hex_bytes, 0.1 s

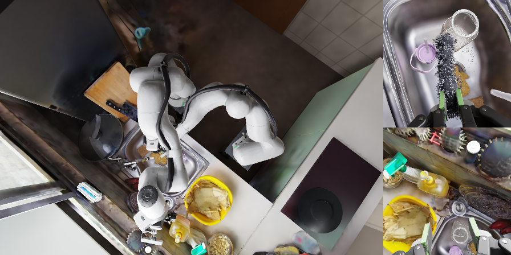R -134 992 -286, 3 88 -47, -100 6 5, 60. L -184 1300 51, 14 91 -40, -75 -17 -64, 19. Camera 1418, 0 99 15, 100 0 0

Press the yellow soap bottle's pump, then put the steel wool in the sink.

80080080080080080051C6D880F8AC8A77E3793FF4
